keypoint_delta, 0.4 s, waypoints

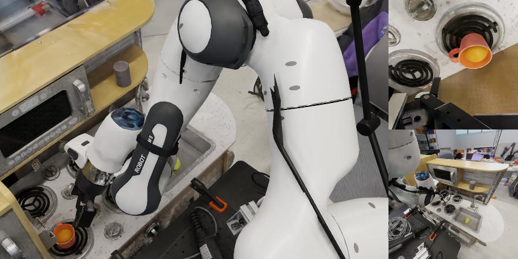R -285 926 529, -45 88 -10, 20 -1 -98, 88. Camera 1073, 0 76 65, 100 0 0

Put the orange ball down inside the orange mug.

done
